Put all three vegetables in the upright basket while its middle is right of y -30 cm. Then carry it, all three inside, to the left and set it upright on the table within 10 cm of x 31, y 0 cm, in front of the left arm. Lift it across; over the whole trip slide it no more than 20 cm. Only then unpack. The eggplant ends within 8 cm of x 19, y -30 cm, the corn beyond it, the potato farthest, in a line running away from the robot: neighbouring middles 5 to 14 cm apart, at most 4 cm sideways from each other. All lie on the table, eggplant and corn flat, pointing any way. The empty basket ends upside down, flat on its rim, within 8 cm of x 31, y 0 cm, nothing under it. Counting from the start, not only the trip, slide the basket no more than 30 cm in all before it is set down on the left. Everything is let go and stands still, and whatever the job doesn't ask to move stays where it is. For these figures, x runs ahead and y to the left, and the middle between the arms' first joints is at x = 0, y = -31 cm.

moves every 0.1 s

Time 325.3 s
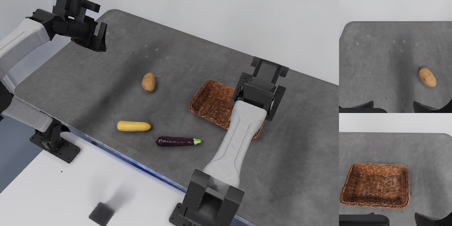C554 R566672372535569564588501452074 L434672446535567565587502450074

R492505500499504502489
R483510501497508505489
R472517501495514508500
R465525498493519511500
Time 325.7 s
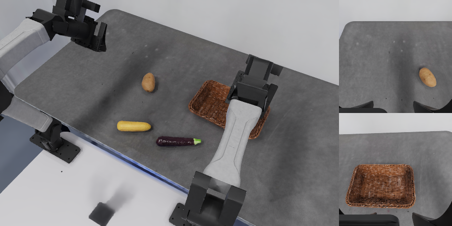C554 R559672375534569564586505449064 L434672446535567565587502450074

R474526493491519510500
R476532489488522511500
R474538488486524512500
R478536489486520510500
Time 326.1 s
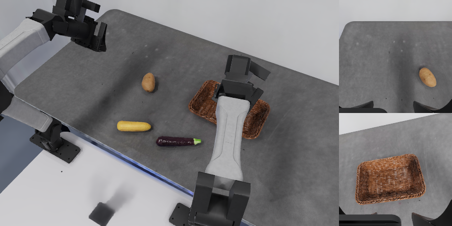C554 R549677376536574556576512436063 L434672446535567565587502450074

R474535489486521511500
R473534488487524511500
R478529489488521509500
R473530490488521509500
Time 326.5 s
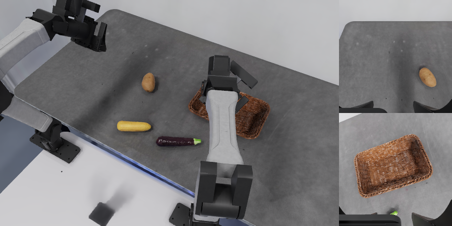C554 R540684375535582545563515424063 L434672446535567565587502450074

R473530490487523510500
R478526491488519507500
R473528490488520508500
R472529489487522509500
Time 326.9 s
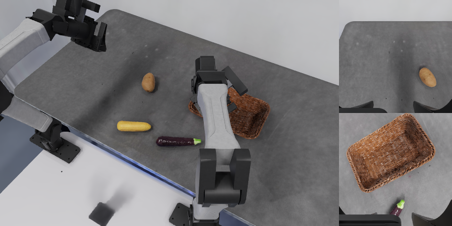C554 R532688376533587536550516415063 L434672446535567565587502450074

R477525490488519507500
R474527491488520508500
R470529490488521509500
R473525490489517508500
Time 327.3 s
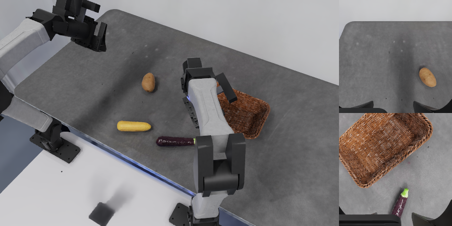C554 R523694376531592525533514407063 L434672446535567565587502450074

R470526490488517509500
R471525491488518509500
R470525491488517510500
R478521490489513507500
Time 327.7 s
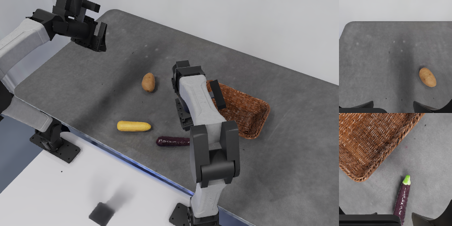C554 R514700377525595515517511402063 L434672446535567565587502450074

R481518489490511506500
R483516489491510506500
R483517490491509505500
R484517490490508505500
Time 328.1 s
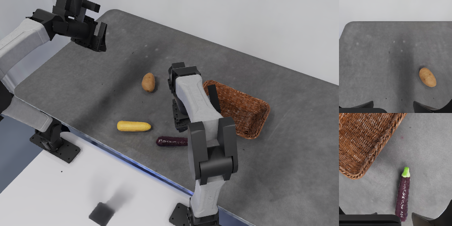C554 R510701377523597513508511401063 L434672446535567565587502450074

R486517490490507504500
R487516489490506504500
R488515489491506503500
R488515489491505503500
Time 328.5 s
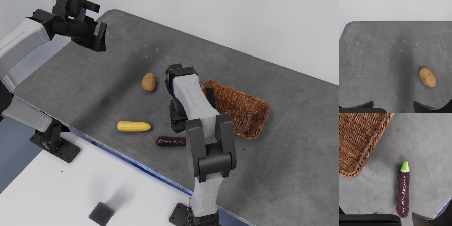C554 R506703377519598509501509400063 L434672446535567565587502450074

R490515489491504502500
R492514489491503502500
R495513489491502501500
R496512489491501501500
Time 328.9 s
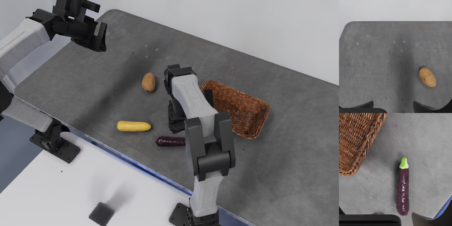C554 R505704377518598508499509400063 L434672446535567565587502450074

R497511489491501500500
R497511489492501500500
R498509490493500500500
R498505492495500500500
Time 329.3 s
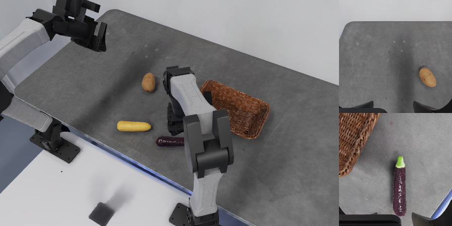C554 R504706376517598503498503400063 L434672446535567565587502450074

R500503494
R500502497
hold
hold
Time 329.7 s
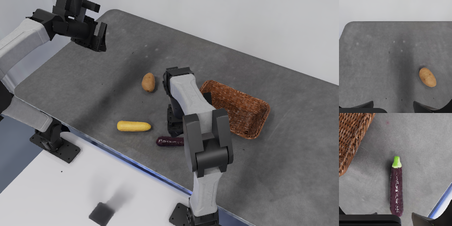C554 R504707374517598500498501400063 L434672446535567565587502450074

hold
R501515501
R502529500
R504540500
R504542502501499500500
R503536508503499500500
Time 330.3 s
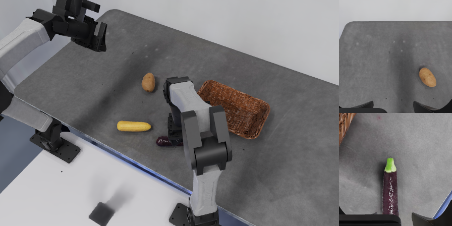C554 R505717371518598496498496400063 L434672446535567565587502450074

R502524512505499501500
R502519511506499501500
R503518509505499501500
R503518506504498500500
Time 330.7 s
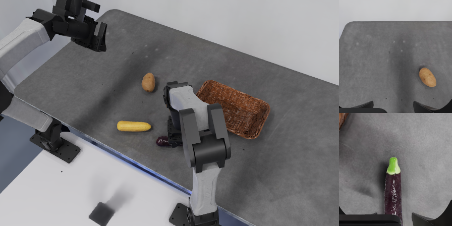C554 R504722373518598498498498400063 L434672446535567565587502450074

R504517506503498500500
R504516505503498500500
R505515504
R505515503
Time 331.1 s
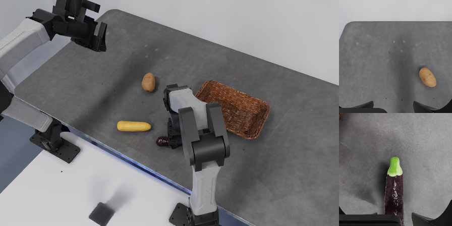C554 R504726373518598499498499400063 L434672446535567565587502450074

R506514504
R505512504
R506509504
R505507502
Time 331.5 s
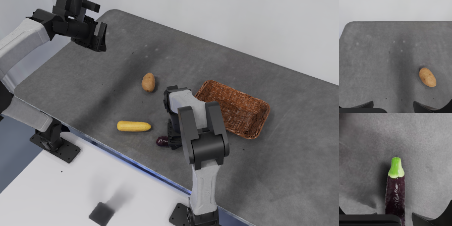C554 R504728374518598500499500400063 L434672446535567565587502450074

R506506502
R506506501
R506505501
R505504501
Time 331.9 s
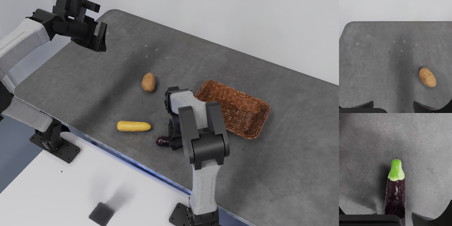C554 R505729374517598500499500400063 L434672446535567565587502450074

R502502501
hold
hold
hold
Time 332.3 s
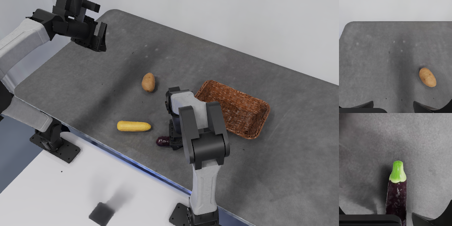C554 R505729374517599501500501400063 L434672446535567565587502450074

hold
R500499499499500500460
R500499499499500500460
R500499499499500500460
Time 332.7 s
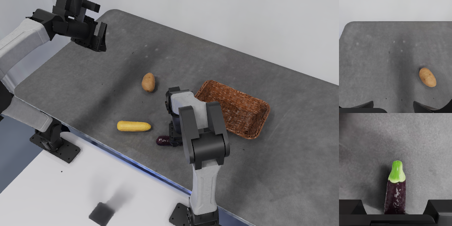C554 R505729374517599501500501400031 L434672446535567565587502450074

R500499499499500500470
R500499499499500500473
R500499500499501500473
R500499499499500500473
R499486499
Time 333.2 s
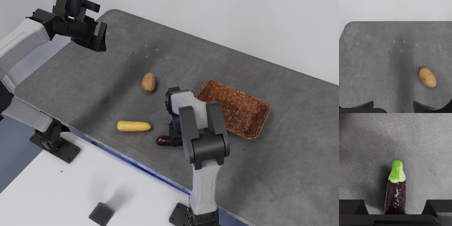C554 R505729374517599501500501400028 L434672446535567565587502450074

R497473499
R498452502501502500490
R499436505502503500490
R514430510503507500490
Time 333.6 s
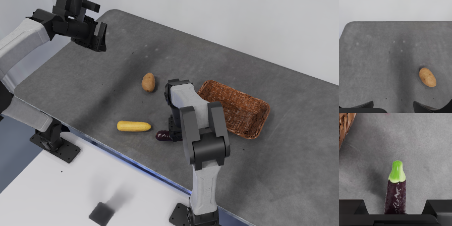C554 R505719376518598499500499400028 L434672446535567565587502450074

R528431512503512500490
R540451511502515500490
R544469508500516500490
R541482507500514500490
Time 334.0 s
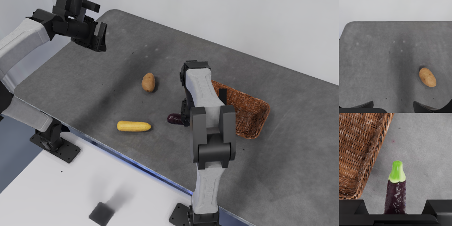C554 R516706382517599500486502401028 L434672446535567565587502450074

R538488512500513500490
R537493517501512500490
R538497519501512500490
R525498512500508500490
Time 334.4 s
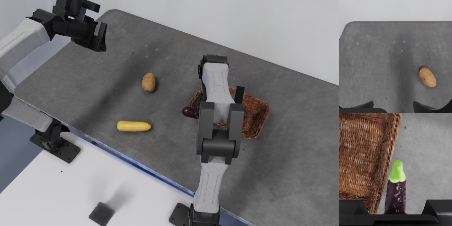C554 R531704387517599497470503405028 L434672446535567565587502450074

R525497513501508500490
R527496515501509500490
R535496520501511500490
R527496515501509500490
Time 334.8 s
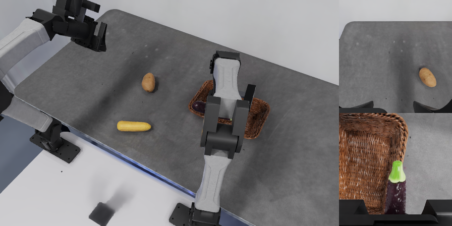C554 R541704392517599497461503408028 L434672446535567565587502450074

R528500513501509500490
R528503512500510500490
R534505518501511500490
R534515518500511500490
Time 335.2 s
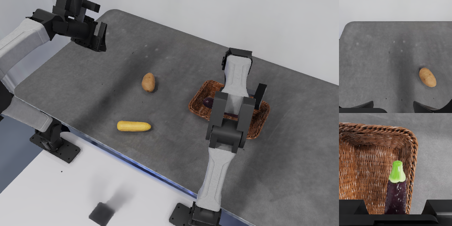C554 R550706396516599495453503412028 L434672446535567565587502450074

R532523514499511500490
R525527512499509500490
R516519513501507500490
R512516514503505499490
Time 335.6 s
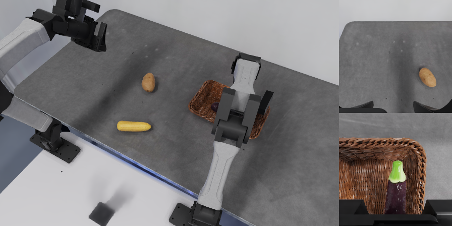C554 R557715396513598487446496416028 L434672446535567565587502450074

R509514516505503498490
R508514515506503498490
R507517513505503498490
R506519509503503499490
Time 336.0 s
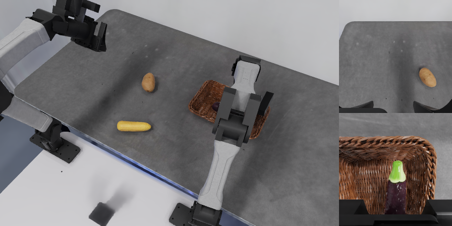C554 R559717399514598490446499416028 L434672446535567565587502450074

R506518507502503499490
R505517506502502499490
R504516505
R504515505
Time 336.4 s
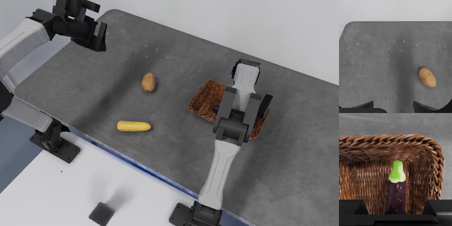C554 R559721399514598490445499416028 L434672446535567565587503450074

R504515505501502500490
R504512505
R503510505
R503506505
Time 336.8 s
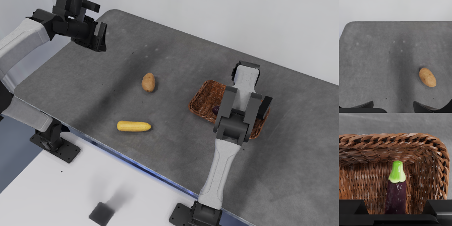C554 R560724399514598489445498416028 L434672446535567565587503450074

R503504505502502499490
R503504505502502499490
R503504505502502499490
R502504504
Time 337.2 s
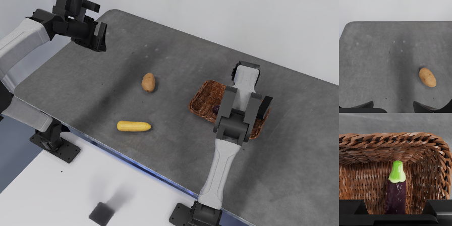C554 R560724400514598490445500417028 L434672446535567565587503450074

R502504503
R501503501
R500502499
hold
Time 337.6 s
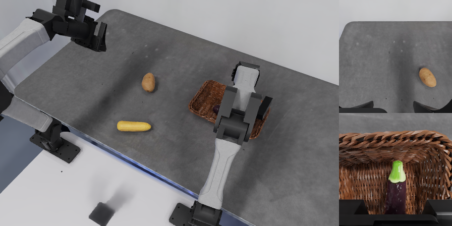C554 R560725400515598491444500417028 L434672446535567565587503450074

hold
hold
hold
R500499499500500500524
R500499499500500500524
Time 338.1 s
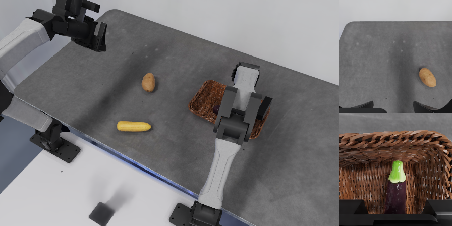C554 R560725400514598490444500417038 L434672446535567565587503450074

R500499499500500500523
R500498500
R498483499502500499500
R496469498503500499500
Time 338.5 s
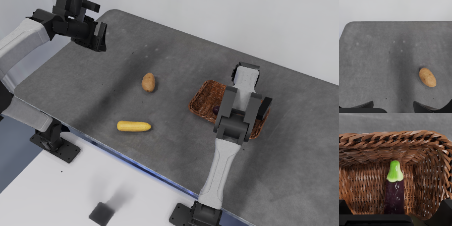C554 R560725400514598490444500417052 L434672446535567565587503450074

R491446497506498498500
R487423495508497498500
R489427498509497497515
R485433499509490498515
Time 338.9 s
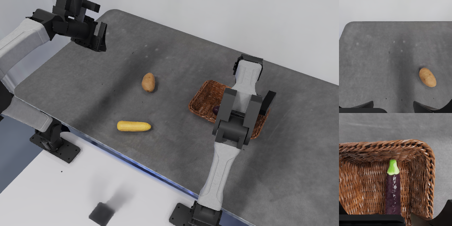C554 R560712399516599495444505418064 L434672446535567565587503450074

R476447497506482499507
R470465494502475500500
R467473495501470500500
R469476496502468500500
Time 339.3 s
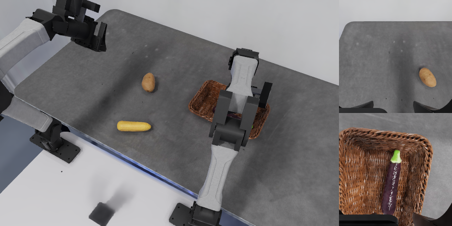C554 R553707399517599499461506408066 L434672446535567565587503450074

R470478495502467501500
R471480494503467501500
R471482495503467501500
R471484496504466500500
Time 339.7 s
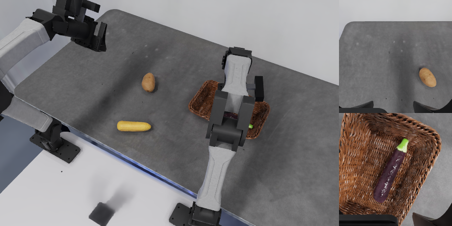C554 R546706397514599501488503401066 L434672446535567565587503450074

R471484499505466500500
R471484500506466500500
R472483501506466500500
R472483501506466500500
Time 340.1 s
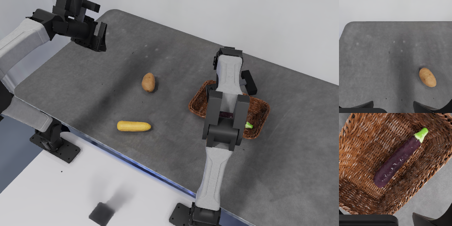C554 R538706396511599505517503402066 L434672446535567565587503450074

R473483500507466500500
R473483499507467500500
R473483499507467500500
R473483500507467500500
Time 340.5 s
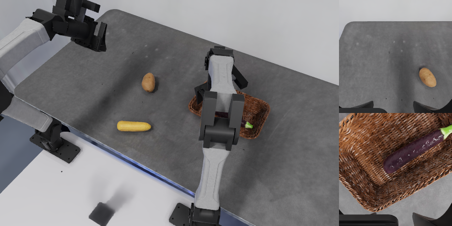C554 R531706395508599508545504411066 L434672446535567565587503450074

R473484501507466501500
R473484500507466501500
R473485499507466500500
R473485499507467500500
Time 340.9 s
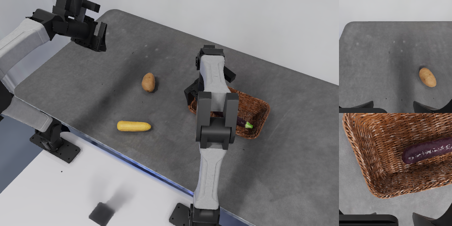C554 R524707395503599511569506428066 L434672446535567565587503450074

R472486499507467500500
R473485500507467501500
R474485500507467501500
R474486499507467501500
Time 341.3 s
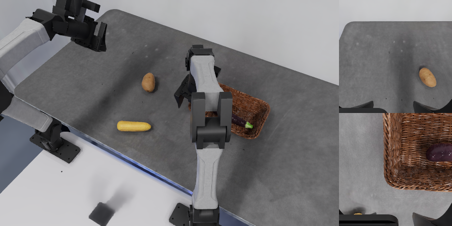C554 R517707394499599513587508450066 L434672446535567565587503450074

R474486500508466501500
R474487501508466501500
R473487501508466501500
R474488501508467501500
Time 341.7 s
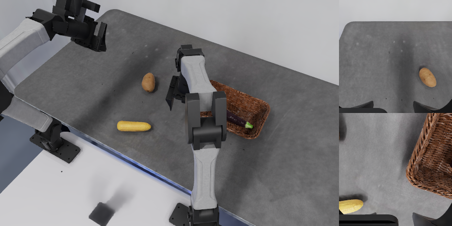C554 R510707393493599514597510478066 L434672446535567565587503450074

R473488501508467501500
R474489502508467501500
R474489502508467501500
R474489503508467501500
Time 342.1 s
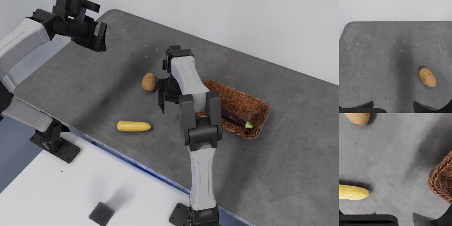C554 R504707392489598514599510504066 L434672446535567565587503450074

R473490503508467501500
R472490504508467501500
R472490505508467502500
R472491506509467502500
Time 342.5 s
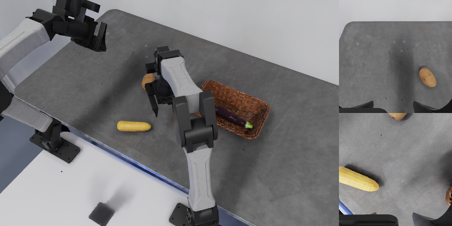C554 R496706391484598513593511536066 L434672446535567565587503450074

R472492507508467502500
R472494506508467502500
R471494506508467502500
R471495505507467502500
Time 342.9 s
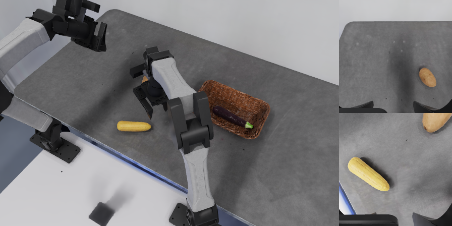C554 R489706391479597512578509561066 L434672446535567565587503450074

R471496506507467502500
R471496505507467502500
R472496503507467502500
R471496502507467502500
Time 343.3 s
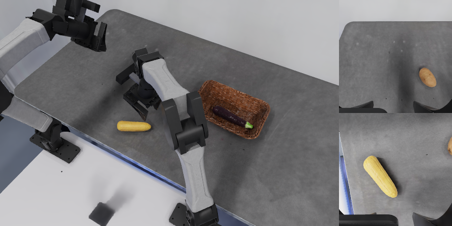C554 R482707391475596509557507582066 L434672446535567565587503450074

R471495502507467502500
R478495503506475502500
R480495503505477501500
R481495502505478501500
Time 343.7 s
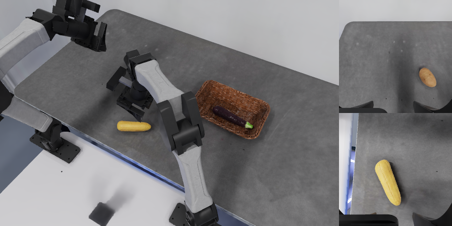C554 R477707391472596508537504593066 L434672446535567565587503450074

R481496502504479501500
R484496499503483501500
R485496499502485501500
R486495499502485501500
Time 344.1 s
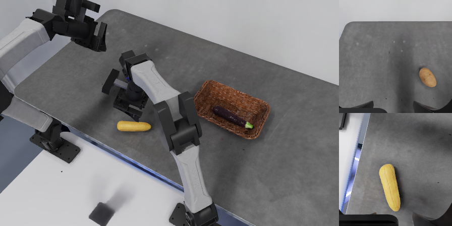C554 R473707392470595506525501597066 L434672446535567565587503450074

R485496498502484501500
R485496497502483500500
R485496496502484500500
R488496496501488500500
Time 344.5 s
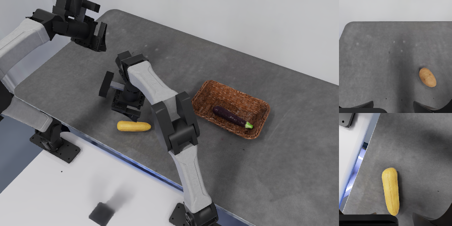C554 R471707392469595505514499599066 L434672446535567565587503450074

R491495497501491500500
R494495497500494500500
R494495498500495500500
R494495497500495500500
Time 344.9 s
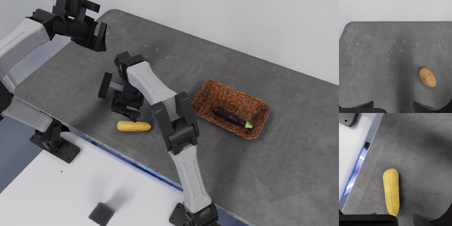C554 R470707392469595505510499599066 L434672446535567565587503450074

R494495498500495500500
R495496497500496500500
R497498497
R499500497
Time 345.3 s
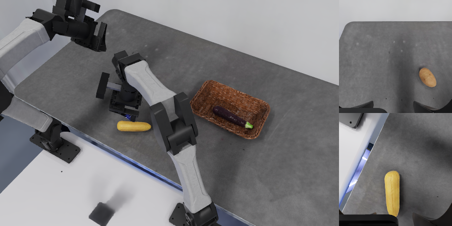C554 R469706391469595504507498600066 L434672446535567565587503450074

hold
hold
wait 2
R498510501
R495519500500499500500
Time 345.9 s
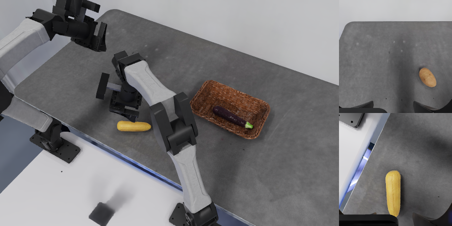C554 R469706391469595503506499600066 L434672446535567565587503450074

R492533500
R490542500500498500500
R491537502
R491531505
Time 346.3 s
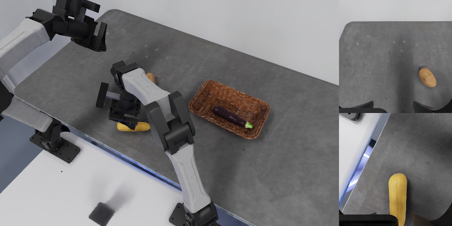C554 R467716389471596499504502600066 L434672446535567565587503450074

R491525508503499502500
R491523508503500503500
R493520506503500502500
R495519503
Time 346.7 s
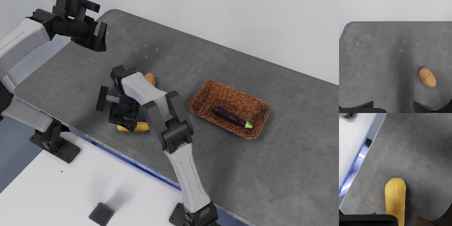C554 R465721390470595500503501600066 L434672446535567565587503450074

R495517503
R495516503
R496517503
R497517502
